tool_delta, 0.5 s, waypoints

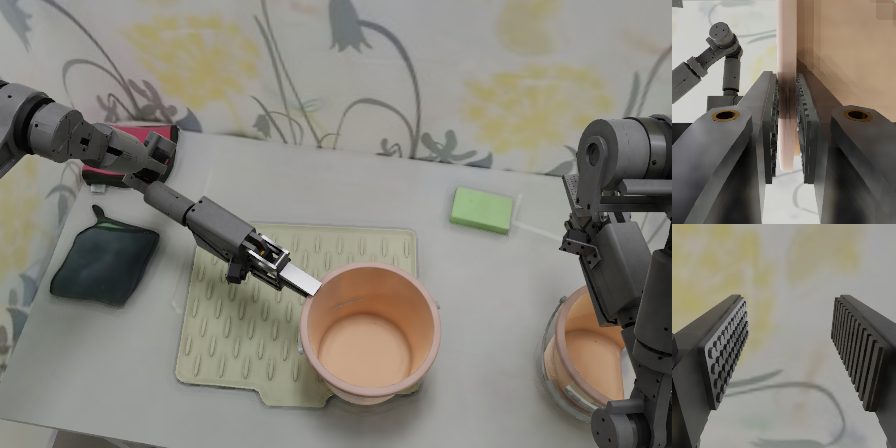R 323 636 446, -10 0 100, 1 -100 0, 43. L -39 765 338, 84 1 -55, -1 100 0, 9. Camera 941, 0 87 50, 100 0 0

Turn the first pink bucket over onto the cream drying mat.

R505499500500502500501 L461453409500445500491
